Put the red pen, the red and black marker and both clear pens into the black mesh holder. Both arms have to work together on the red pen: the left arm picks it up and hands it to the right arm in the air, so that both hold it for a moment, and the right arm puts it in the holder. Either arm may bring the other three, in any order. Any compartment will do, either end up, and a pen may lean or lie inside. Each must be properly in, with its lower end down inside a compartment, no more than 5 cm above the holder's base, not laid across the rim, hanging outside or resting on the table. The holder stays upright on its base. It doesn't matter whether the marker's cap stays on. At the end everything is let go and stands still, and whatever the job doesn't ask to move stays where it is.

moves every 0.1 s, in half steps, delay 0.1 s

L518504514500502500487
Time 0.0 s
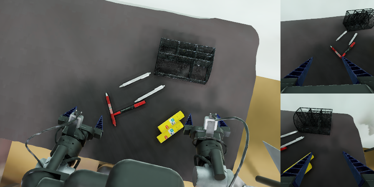C581 R557799277505560579600499494104e543752158 L445796282529558576593500465104e406736170

L538508528501506503487
L553508539500516504478
L559510541500522506485
L555506539501522507492
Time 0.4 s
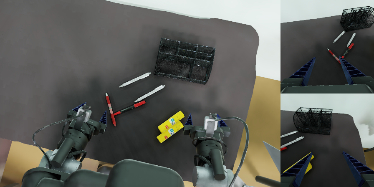C581 R557799277505560579600499494104e543752158 L455798288534559573590503456078e406743179

L555508539500524506485e463540586
L557510540497526507485e458538604
L550508537496524509492
L552508536492522510485
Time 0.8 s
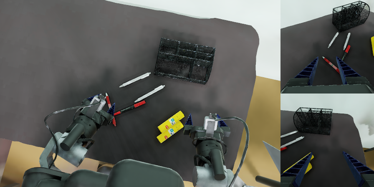C581 R557799277505560579600499494104e543752158 L464800295542562566582506443063e401751194

L555510541488524513486
L544504535492520510492
L542506536490520513485
L550514537483522517485
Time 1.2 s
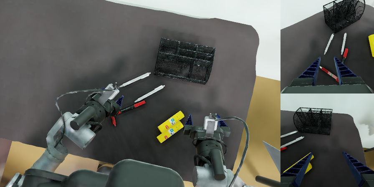C581 R557799277505560579600499494104e543752158 L475803302546572552570506429043e403756217

L535500531491514511492
L530502527490514513494
L542514530481520520494
L552504542482522523500
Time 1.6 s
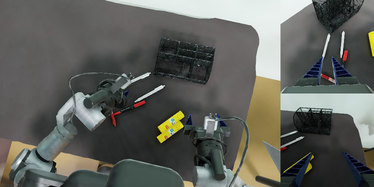C581 R557799277505560579600499494104e543752158 L482805307544581539561505421032e408757234

L550506537480520524500
L546508536480518524500
L539506533482516523500
L526504521489512517500
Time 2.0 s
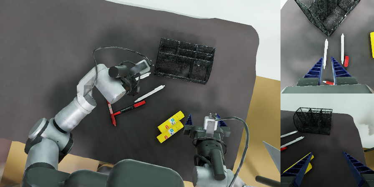C581 R557799277505560579600499494104e543752158 L493806315532593519547502412030e424750258

L521504517494508510500
L518506514495504507500
L518504514496504505500
L517502511496504505500e517474526
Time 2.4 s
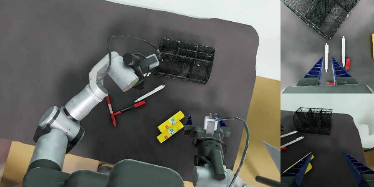C581 R557799277505560579600499494104e543752158 L496807318527595514543501410030e432745265

L513502510e513474527
L506502513500502504500
L505502509498502506500
L512500507
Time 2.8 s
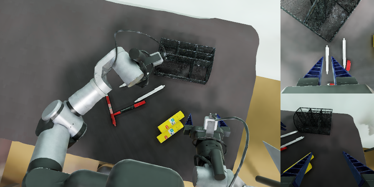C581 R557799277505560579600499494104e543752158 L498808320525596512542501409030e435742269

L512500507497502503500
L507502505
L505498504
Le493494506
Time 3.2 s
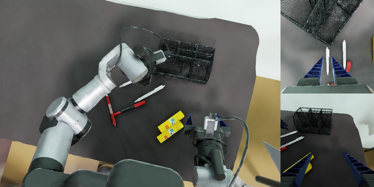C581 R557799277505560579600499494104e543752158 L500808321523597510541500409030e439739270

Le493494506
L497500503
hold
hold
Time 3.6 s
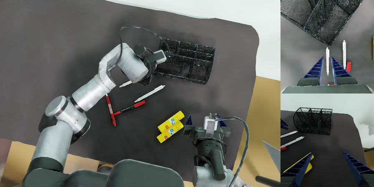C581 R557799277505560579600499494104e543752158 L500808321524597511541500409030e438739271

hold
hold
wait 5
L501510503
L503520503
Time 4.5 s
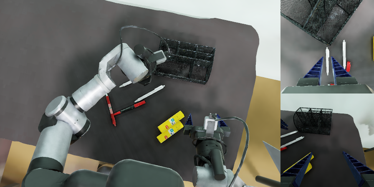C581 R557799277505560579600499494104e543752158 L501808321524597511541500409030e439739271

L504536500
L504544500
L501542498
L499536497
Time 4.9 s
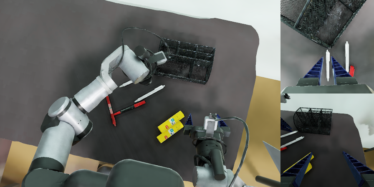C581 R557799277505560579600499494104e543752158 L501816322524596511541500409030e440739270

L499524497e500496504
L499516497e495492507
L497506503502502501471
L497502501502500501471
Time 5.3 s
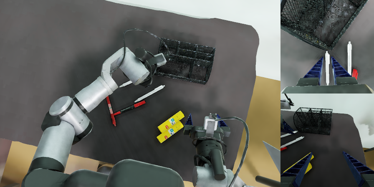C581 R557799277505560579600499494104e543752158 L501819321524597510541500409016e441739271

L499500502500500500485
L500502500500500500488
L500500500500500500488
L500500500500500500488
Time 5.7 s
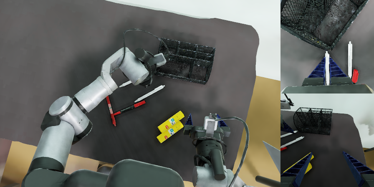C581 R557799277505560579600499494104e543752158 L501819321524596511541500409013e439739271

L500478500503500497490
L500456500505500493490
L501444503507500492490
L504444501508500490490
L504468501505500493490
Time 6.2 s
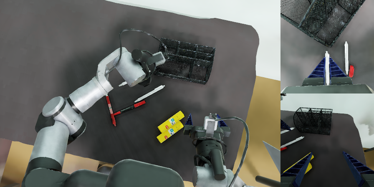C581 R557799277505560579600499494104e543752158 L502809321529594515541502409013e435740271

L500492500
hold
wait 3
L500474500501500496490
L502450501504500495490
